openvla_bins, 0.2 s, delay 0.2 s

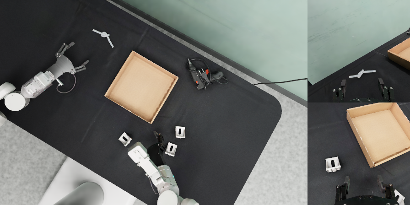R -17 133 805, -29 -56 78, 80 -59 -13, 60. L -268 -172 822, 74 -65 18, 59 75 30, 70. Camera 889, 0 -7 -100

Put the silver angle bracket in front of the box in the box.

117 135 130 112 128 117 217 128 128 128 128 128 128 255
